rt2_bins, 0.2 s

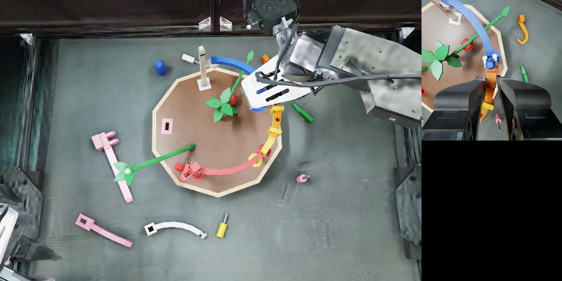R 210 -99 191, 24 12 -96, 42 -91 -1, 10. L -76 248 212, -20 -46 -87, 93 -37 -1, 24. Camera 2 5 718, 22 1 -98, -1 -100 -1

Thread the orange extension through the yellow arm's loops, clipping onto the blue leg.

0 128 129 129 130 128 128 172 128 128 128 128 128 128 157
